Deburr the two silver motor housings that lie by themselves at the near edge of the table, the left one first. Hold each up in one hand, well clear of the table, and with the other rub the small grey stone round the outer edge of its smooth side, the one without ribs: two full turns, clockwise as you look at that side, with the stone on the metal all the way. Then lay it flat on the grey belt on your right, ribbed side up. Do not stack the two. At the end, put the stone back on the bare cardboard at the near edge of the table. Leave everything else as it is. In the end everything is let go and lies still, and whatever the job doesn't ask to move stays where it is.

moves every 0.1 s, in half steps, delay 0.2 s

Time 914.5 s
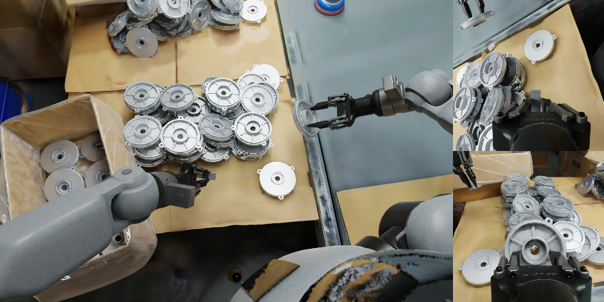C567 R556707366418556508508497600049e655628289 L486708321542581540492548412019e403595235

R554530546498500475490 L470540498483496510490
R534520531500500485490 L479524502489498506490
R533518530499500487490 L479524502490496507490
R547528537498500479490 L477532498485496509490
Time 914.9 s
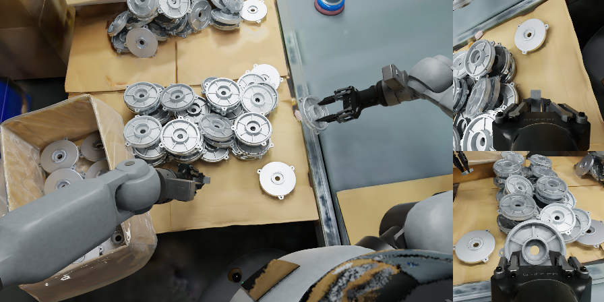C567 R564712373426567507507497600049e654625295 L482714320537587533492539408019e405595240

R555530549498502475490 L471540496482496512490
R534518531500502485490 L479524504490496507490
R535518529500500485490 L480524500490498507490
R547526537498500479490 L476534496485496509490
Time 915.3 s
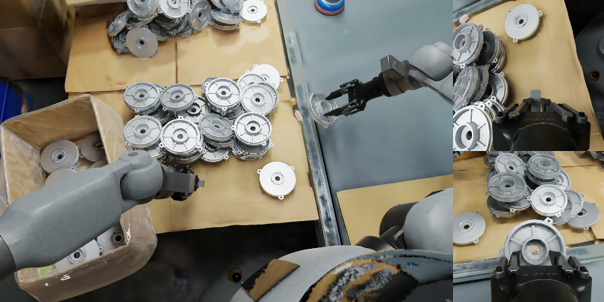C567 R572717381436577507506496600049e652624301 L477720320531592525492529405019e408595246

R553528548500500476490 L470538498483496510490
R534518531500500485490 L479522502490496507490
R535518529498502484490e486486531 L479522502490496507490
R547526537498502479490 L477532496486496507490
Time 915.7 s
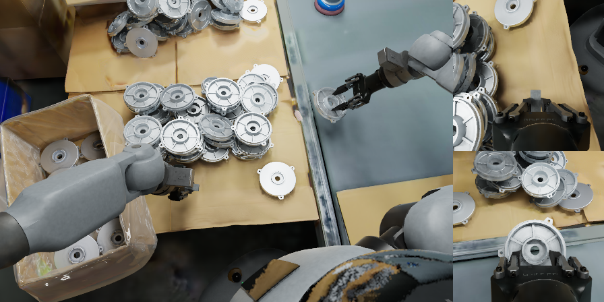C567 R580721387446584506505496600049e650622307 L473726318526595517492519402019e411596251

R555530544498500475490 L472540498484496511490
R538520528498500484490 L479524502490496507490
R535522529500500485490 L486522502491498505490e504524515
R547532537498500479490 L481532498489498506490e505532518
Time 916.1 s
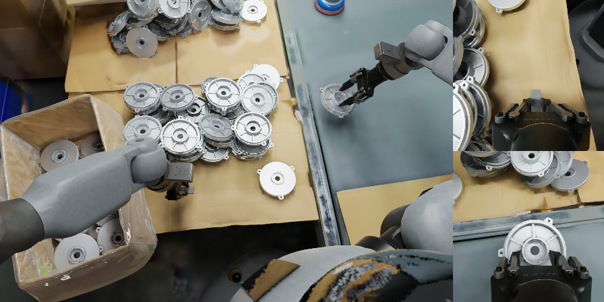C567 R588725394458590505505496600049e646620314 L469732318520598509493510401019e414599256

R545532536498502479490 L486534502491496505490
R536536527498502484490 L487530505494496504490
R529538518499500488490 L488528501494498504490
R526536511500500491490 L491526500496500505490
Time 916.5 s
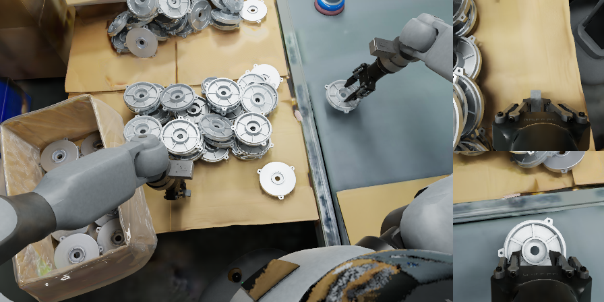C567 R595731401469595505504496600049e642620320 L466738317517599503495504400019e415603260

R516522507 L495514502
R511522500 L496512500e495522498
R506522501 L497512503e493524497
R508522497 L502512501498498499490
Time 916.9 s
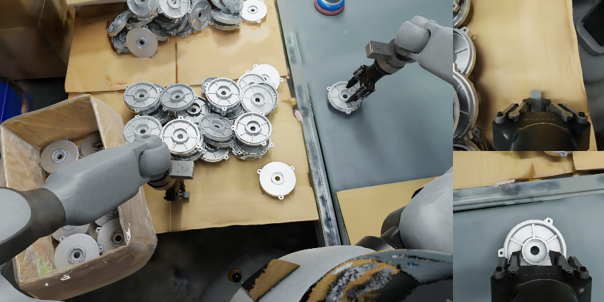C567 R598736403473596505504496600049e639620324 L465743317514599500495501400019e417606262

R507518499 L500506504
R504516500 L500506504
R504512500 L501504503
R505512498 L501506503
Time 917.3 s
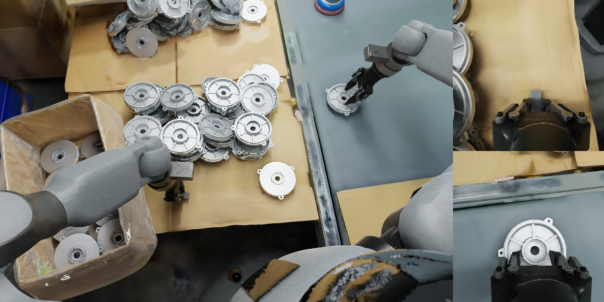C567 R598740403473596505504496600049e637620326 L464745317514599500496500400019e416610262

R505512498 L501506503
R505514498 L501508503
R504510500 L499504502
R507506499499500497514 L499502502500500500518
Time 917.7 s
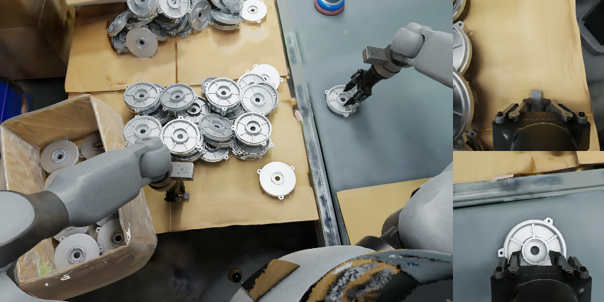C567 R598742403473596505504496600049e636621327 L465746317515599500496500400019e416610262

R507504499499500497512 L498500504500500500518
R507504499499500497510 L499500502500500500515
R508504497 L499500502500500500505
R508504497
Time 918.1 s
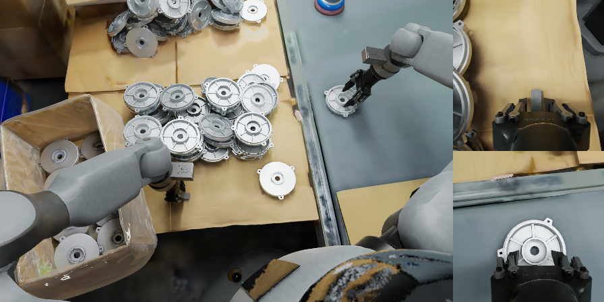C567 R598742403473596505504496600059e636621328 L465747317515599500496500400033e416611262

R505502498
R503502499
hold
hold
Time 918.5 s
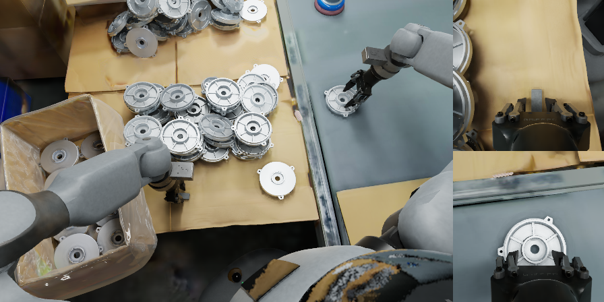C567 R599742403474596505504496600060e636621327 L464747317515599500496500400035e416611262

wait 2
R500470500 L500496500
R500440500 L500490500
R493452506 L500490500
R489452504 L504484500
R496438498 L510476498501496498500
